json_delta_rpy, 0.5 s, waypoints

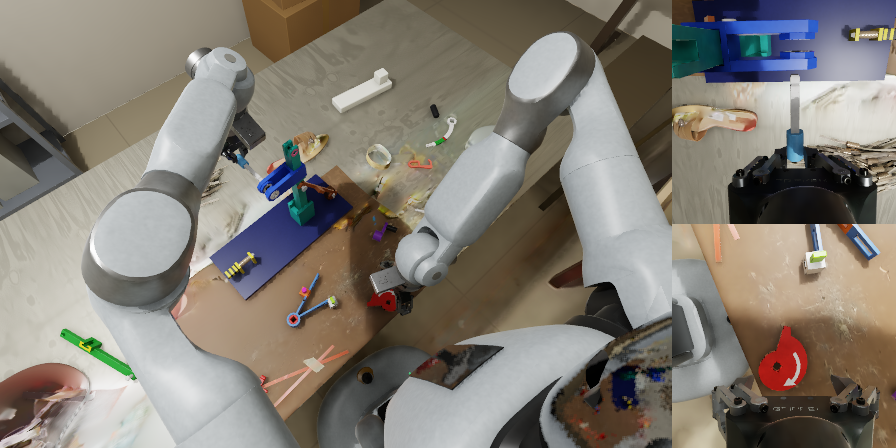R 261 -120 51, 9 3 -100, 97 -24 8, 92. L 703 40 252, 25 2 -97, -18 98 -2, 20. Camera 138 129 960, 36 -24 -90, -55 -83 0

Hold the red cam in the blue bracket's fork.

{"right": {"position": {"x": -8.9, "y": 5.0, "z": -14.7}, "rotation": {"roll": -1.6, "pitch": 5.4, "yaw": 3.6}}, "left": {"position": {"x": 0.0, "y": -0.1, "z": 0.1}, "rotation": {"roll": -0.1, "pitch": 0.0, "yaw": 0.0}, "grip": 0.00}}
